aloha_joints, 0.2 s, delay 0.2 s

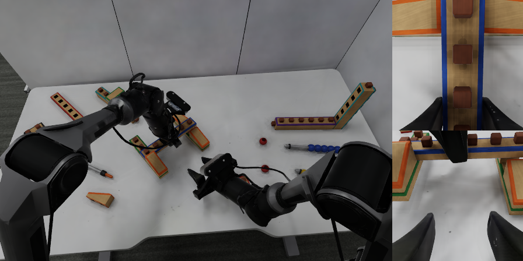R joints 50 115 -31 10 -54 -1, 289 -5 63, 68 60 -42, 64 -76 -6, 46. L joints -25 122 -90 -4 53 27, 390 80 63, 10 -13 -99, -80 -60 -1, 31. Camera -3 8 704, 54 -2 -84, -5 -100 -1
[-0.437, 2.138, -1.574, -0.065, 0.932, 0.465, 0.31, 0.879, 2.003, -0.540, 0.182, -0.938, -0.013, 0.46]

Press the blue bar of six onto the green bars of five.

[-0.438, 2.141, -1.560, -0.064, 0.915, 0.471, 0.00, 0.879, 2.003, -0.540, 0.182, -0.938, -0.013, 0.46]
